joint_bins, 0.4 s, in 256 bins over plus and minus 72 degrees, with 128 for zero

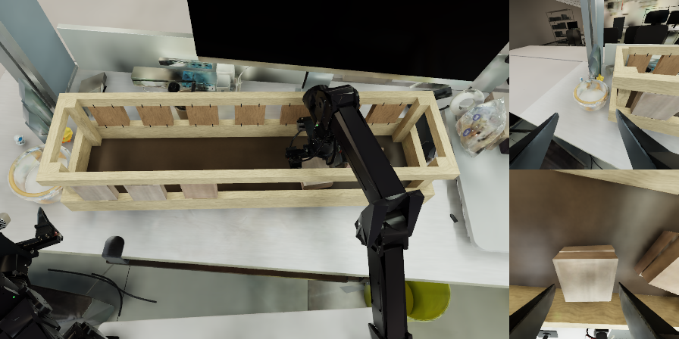R joints 16 135 132 -90 0 6, 425 -178 93, -8 -1 -100, 19 -98 0, 87. L joints 54 36 18 3 34 8, 238 461 186, 92 31 -25, 32 -95 -1, 86. Camera 0 -2 892, 46 -2 -89, 1 -100 3

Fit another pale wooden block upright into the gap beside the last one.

128 127 121 134 128 128 255 128 128 128 128 128 128 255
